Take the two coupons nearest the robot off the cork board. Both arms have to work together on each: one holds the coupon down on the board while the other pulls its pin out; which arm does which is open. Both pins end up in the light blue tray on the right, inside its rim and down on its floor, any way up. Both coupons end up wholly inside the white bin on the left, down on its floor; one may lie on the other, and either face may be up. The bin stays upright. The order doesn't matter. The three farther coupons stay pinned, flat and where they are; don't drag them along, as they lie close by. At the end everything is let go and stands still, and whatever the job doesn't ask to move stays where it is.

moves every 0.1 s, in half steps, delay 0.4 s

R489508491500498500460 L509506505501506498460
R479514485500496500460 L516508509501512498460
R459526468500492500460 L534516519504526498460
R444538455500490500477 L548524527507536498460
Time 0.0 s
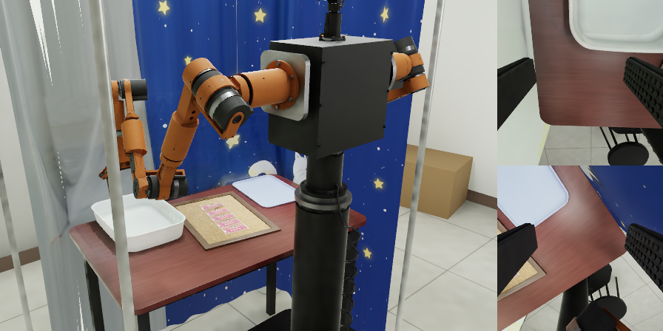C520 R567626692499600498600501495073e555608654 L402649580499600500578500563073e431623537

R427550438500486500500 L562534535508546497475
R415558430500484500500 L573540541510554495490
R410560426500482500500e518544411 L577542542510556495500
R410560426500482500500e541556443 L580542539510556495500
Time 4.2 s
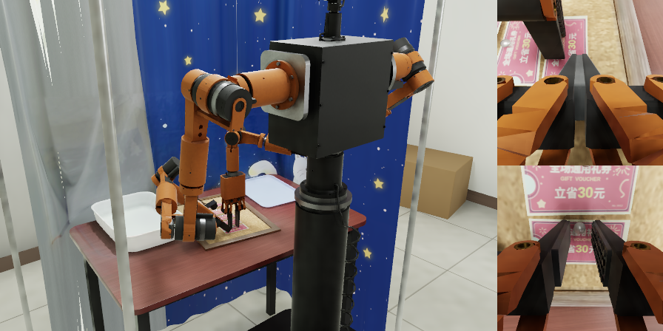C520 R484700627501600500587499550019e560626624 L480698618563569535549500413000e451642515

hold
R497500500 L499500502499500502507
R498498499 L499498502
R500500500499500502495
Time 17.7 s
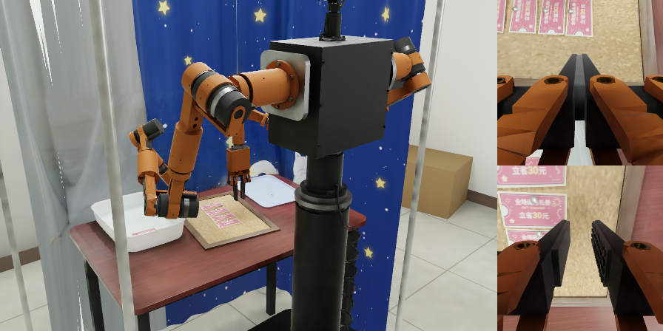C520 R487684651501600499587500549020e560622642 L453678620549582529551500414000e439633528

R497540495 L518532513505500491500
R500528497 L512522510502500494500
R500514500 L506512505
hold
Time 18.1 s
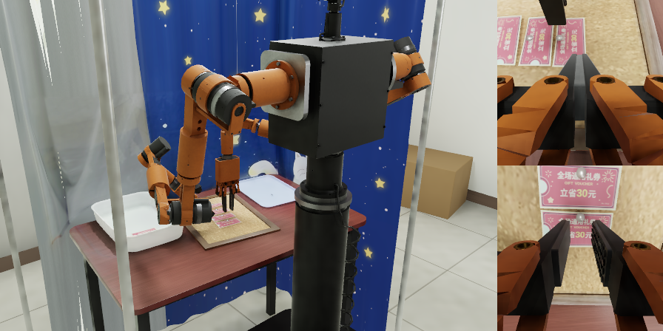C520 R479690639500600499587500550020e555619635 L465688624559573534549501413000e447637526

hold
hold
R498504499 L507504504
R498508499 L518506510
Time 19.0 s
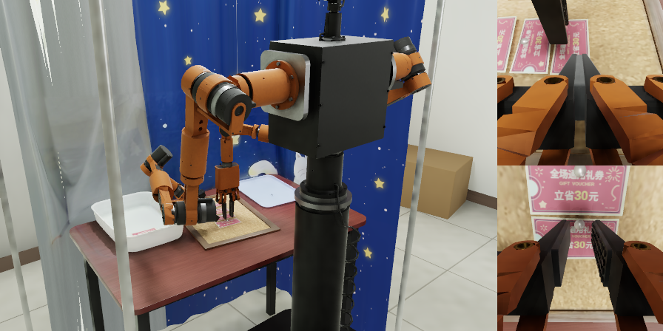C520 R479697640500600500587500549020e555619634 L469692628561570536550501413000e450638528

R500510503 L502514501
R502510501 L498512499
R500508500 L497508497
L498504499
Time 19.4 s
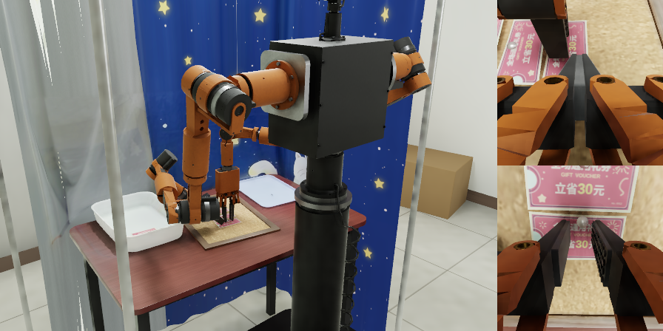C520 R478699638500600500586500551020e556620634 L474696629563569535549500413000e452638529

hold
hold
hold
R499500502500500500495
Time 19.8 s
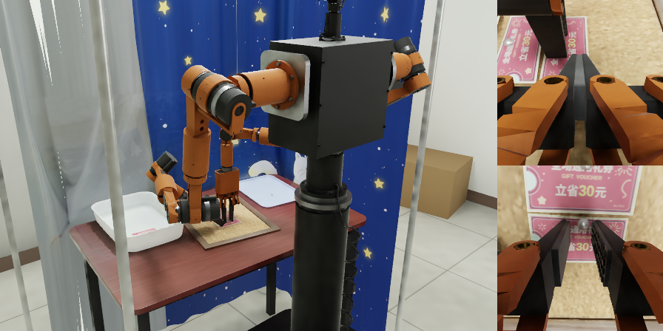C520 R478700639500600500586500551020e555620635 L474698629563569535549500413000e452638530

R500500500500500500495
R498500499500500500495
R499500502500500500494
R499500502500500500494
R500502500500500500494
R500500500500500500495
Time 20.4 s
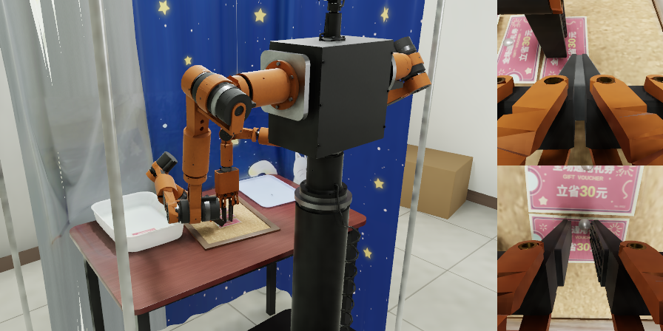C520 R478700639500600500586500551017e555619635 L474698629563569535549500413000e452638530

R498500499500500500495
R498500499500500500495
R499500502502500501495
R499502502502500501495
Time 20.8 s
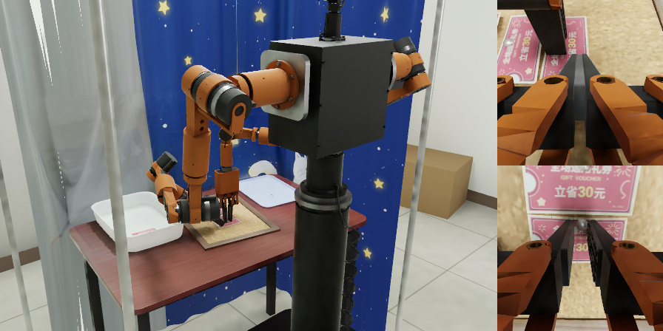C520 R478700639500600500587500550011e555619635 L474698629563569535549500413000e452638530

R498502499500500500495
R498498499500500500507
R499494502
R500490500
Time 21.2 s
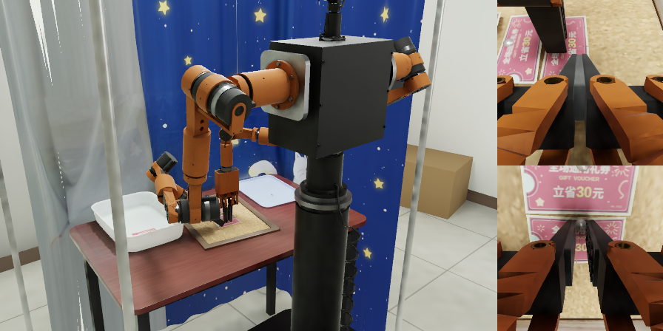C520 R478700639500600501587499550009e555619635 L473698630563569535549500413000e452638530

R500486500
R500482500
R500476500
R500472500e499494517
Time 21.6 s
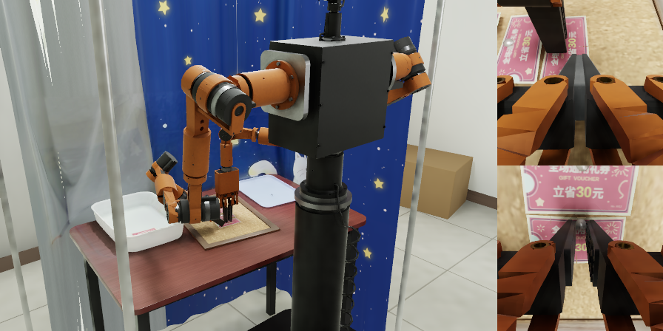C520 R478700639500600501587499550009e555619635 L473698630563569535549500413000e452638530

R500470500e499494517
R499474502
R500480500
R500490500
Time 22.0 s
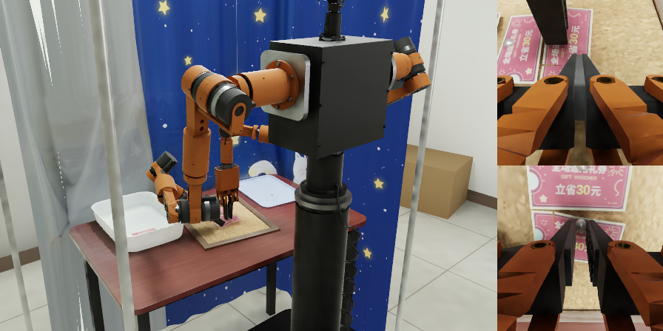C520 R478695638500600500586500550009e555619635 L473698630563569535549500413000e452638530

hold
hold
hold
R508500512 L492502494496500507500
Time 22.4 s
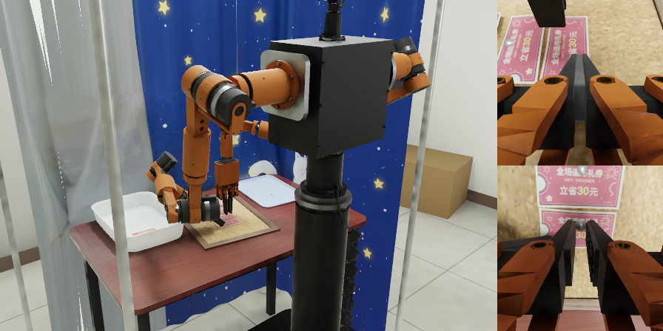C520 R479691639500600501586499551009e555618637 L473698630563569535549500413000e452638530

R513500524 L485502490493500515500
R528500547 L477502483489500519500
R538500564 L471502478485500524500
R551502588 L470502477485500527500
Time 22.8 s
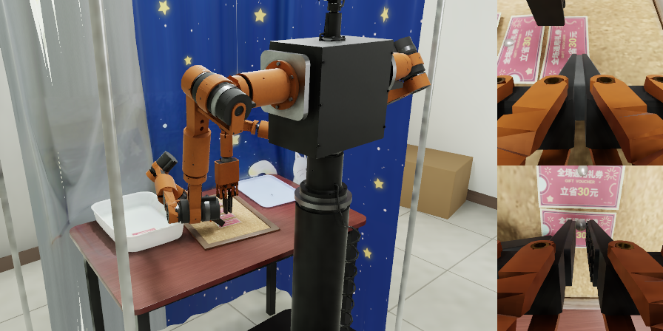C520 R479691639500600501586499550009e555618638 L473698630562570535549500413000e452638530

R558500602 L470502477487500528500
R566502611 L477502481489500522500
R567502615 L483502486491500516500
R569502616 L491492492489500517540
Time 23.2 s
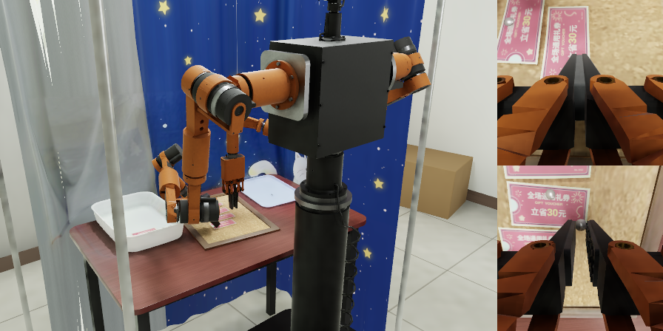C520 R485690650500600501586500550009e560621645 L468698627550581529550501413000e452638530

R567500615e549506544 L496484499487500521540
R562502606e541502535 L501486508485502527540
R556504595 L504490517483502530539
R548514583 L505500522483500533525e504470564
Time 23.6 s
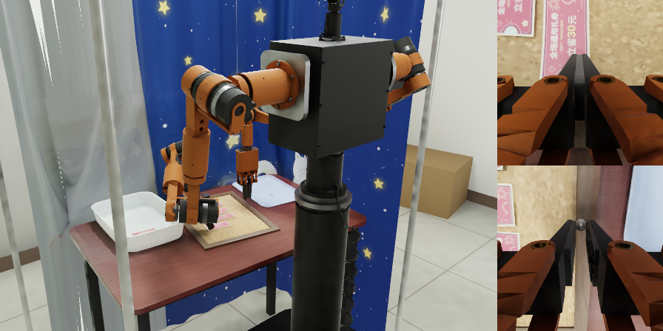C520 R498691673500600501586499550009e571623657 L464698623537590522550501413003e452637532

R543524570 L504510520483500533515e505468562
R531530553 L501514511486502525500
R523530541 L502512507489502519500
R516524527 L502508501494500510500
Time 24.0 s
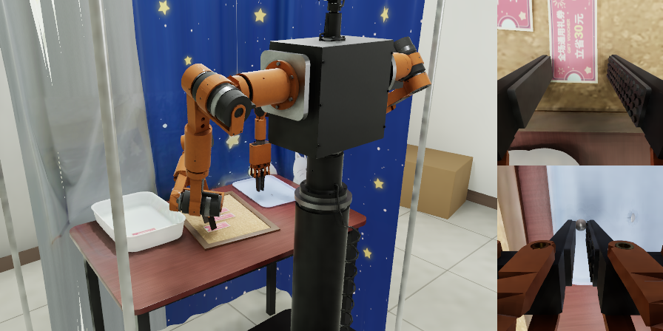C520 R512692696501600501586499550009e581624666 L464698624515599508550500413061e454633542

R511518518e501504496
R505508510500500500514e497502492 Le483494501
R499500502500500500512 Le483492501
R498500499500500500509
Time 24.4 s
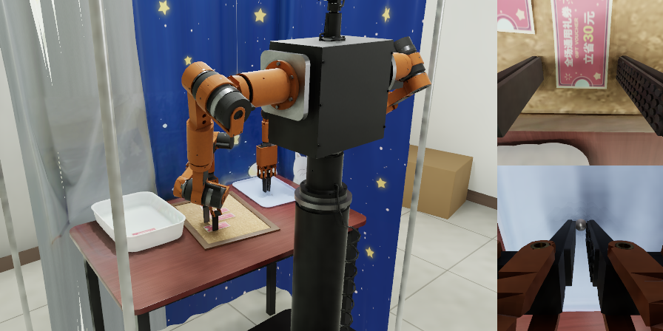C520 R516698704501600501587499550009e584623670 L464700626501600500549500413064e455629550

hold
hold
hold
hold
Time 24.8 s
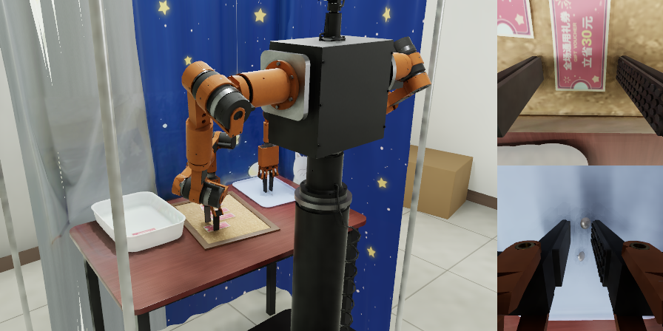C520 R518699707500600501587499550019e585624670 L464700626500600500549500413064e455629551

hold
hold
hold
hold
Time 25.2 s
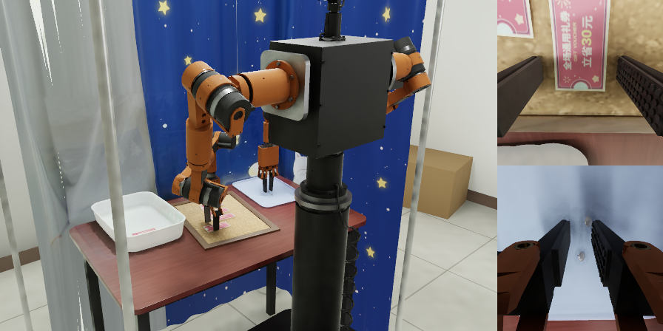C520 R518699707500600501587499550019e585624670 L464700626500600500549500413064e454629550

R500488500 L497504495
R500476500 L494508492501498498500
R500454500 L495510493500498500495
R500440500 L500510497500498500495
R499444502 L500506500500500500495
R502454501 L501502498500500500494
R500474500 L500500500500500500494
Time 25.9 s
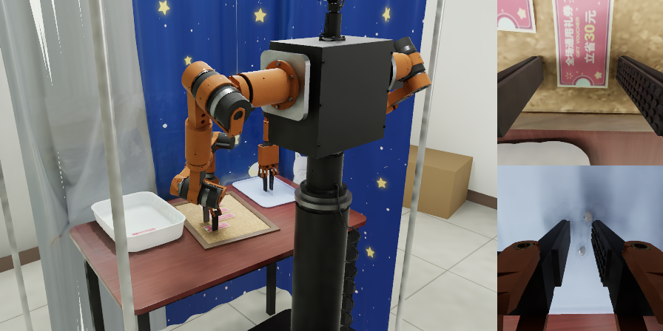C520 R518696706501600501586499550019e584623670 L463700626500600501550501413064e453629550

R500494500e494500495 L500500500500500500494
L500500500500500500494
L500500500500500500495
L500500500500500500494
